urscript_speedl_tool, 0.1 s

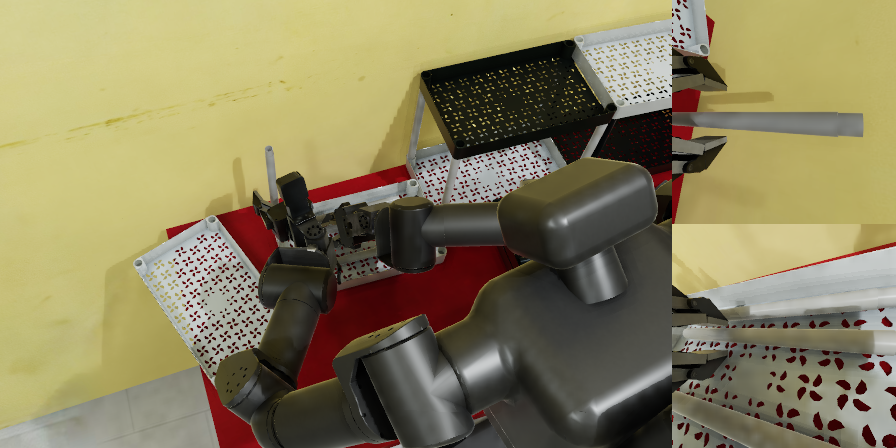R -7 1347 791, -48 81 33, 26 49 -83, 27. L -127 1237 815, -47 35 81, 87 1 50, 50. Camera 1375, 0 86 51, 100 0 0

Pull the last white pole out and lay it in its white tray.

speedl(in_tool([0.016, 0.016, 0.011, 0.00, 0.00, 0.00]), a=5) # right
rq_move(188) # right
speedl(in_tool([0.000, 0.000, 0.000, 0.00, 0.00, 0.00]), a=5) # left
rq_move(153) # left
